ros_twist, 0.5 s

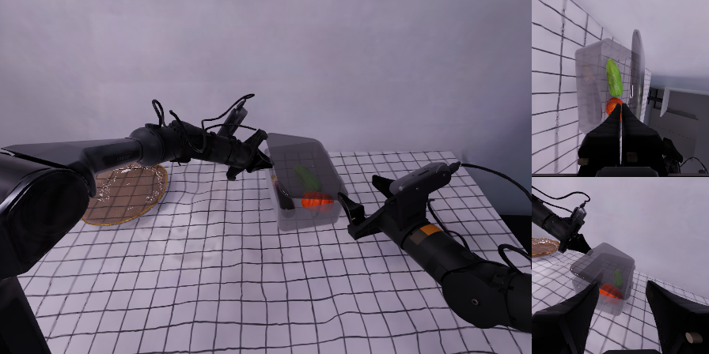R 306 -155 194, 91 34 -25, 39 -90 18, 71. L 439 21 146, 34 -73 -60, 14 -59 80, 0. Camera 7 17 549, 69 2 -72, 0 -100 -2

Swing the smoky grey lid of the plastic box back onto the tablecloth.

right_twist: {linear: {x: 0.008, y: 0.000, z: 0.001}, angular: {x: 0.00, y: 0.00, z: -0.03}}
right_gripper: {position: 0.070}
left_twist: {linear: {x: 0.007, y: -0.068, z: 0.101}, angular: {x: 0.33, y: -0.10, z: 0.16}}
left_gripper: {position: 0.000}
